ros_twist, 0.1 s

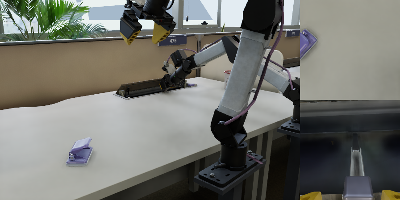R 694 -273 32, 79 -10 -61, -13 -99 -1, 42. L 277 278 322, 49 2 -87, 0 -100 -2, 94. Camera -340 845 380, 69 -67 -27, -69 -72 0

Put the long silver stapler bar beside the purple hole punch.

right_twist: {linear: {x: 0.021, y: -0.005, z: -0.015}, angular: {x: 0.00, y: 0.00, z: 0.00}}
right_gripper: {position: 0.042}
left_twist: {linear: {x: 0.000, y: 0.000, z: 0.000}, angular: {x: 0.00, y: 0.00, z: 0.00}}
left_gripper: {position: 0.094}
